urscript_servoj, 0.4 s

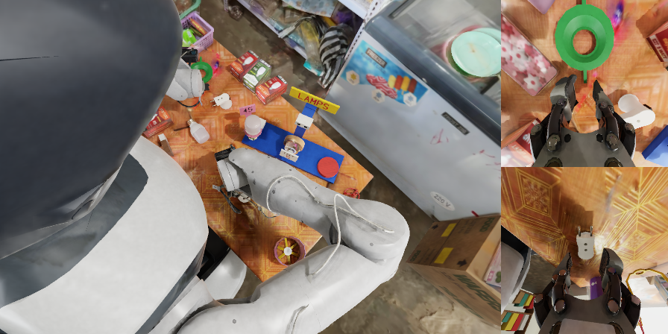R joints 1 -72 -33 -110 -4 30 58, 236 -46 64, 0 0 -100, 92 -38 0, 54. L joints 0 -44 43 -98 -94 38 44, 396 356 35, 35 35 -87, 72 -70 0, 27. Camera 128 -177 925, 20 19 -96, 71 -71 1
servoj([0.0140, -1.2565, -0.5813, -1.9270, -0.0774, 0.5259, 1.0070]) # right
rq_move(141) # right
servoj([0.0062, -0.7716, 0.7558, -1.7101, -1.6480, 0.6660, 0.7712]) # left
rq_move(199) # left

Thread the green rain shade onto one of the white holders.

servoj([-0.0137, -1.2656, -0.5989, -1.8991, -0.0927, 0.5200, 0.9853]) # right
servoj([0.0242, -0.7957, 0.7640, -1.6580, -1.6307, 0.6470, 0.7390]) # left
rq_move(196) # left
